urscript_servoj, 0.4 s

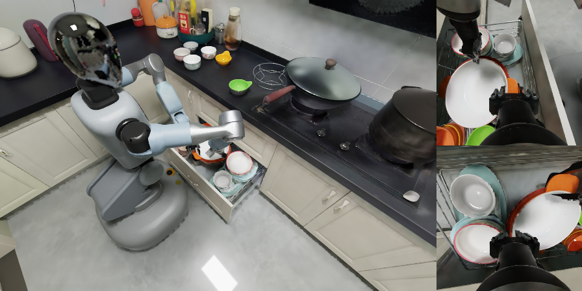R joints -147 -56 62 95 -34 -6 -23, 464 -212 204, 33 8 -94, 7 99 10, 20. L joints 153 79 -73 -97 -73 22 -4, 326 -86 214, 3 -37 -93, -99 9 -7, 45. Camera -108 -725 1334, 43 43 -79, 72 -70 1
servoj([-2.5719, -0.9742, 1.0883, 1.6638, -0.5899, -0.1059, -0.4015]) # right
rq_move(206) # right
servoj([2.6707, 1.3845, -1.2811, -1.6851, -1.2807, 0.3906, -0.0733]) # left
rq_move(144) # left

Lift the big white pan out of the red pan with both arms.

servoj([-2.5719, -0.9743, 1.0883, 1.6646, -0.5898, -0.1057, -0.4016]) # right
servoj([2.6233, 1.3716, -1.2957, -1.6690, -1.3085, 0.3914, 0.0540]) # left
rq_move(255) # left
